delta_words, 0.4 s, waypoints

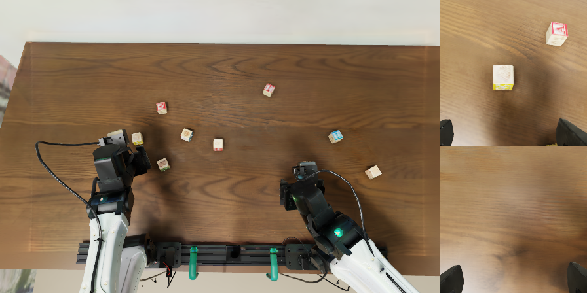R 215 801 176, -5 72 69, 100 -1 8, 71. L -260 768 256, -12 67 73, 97 -9 24, 70. Camera 896, 0 94 33, 100 0 0

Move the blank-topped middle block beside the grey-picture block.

R left 64 up 16 away 41 tipnear 2 cw 4 tipleft 1 close 1 L left 12 down 9 away 63 tipnear 13 cw 2 tipright 2 close 1
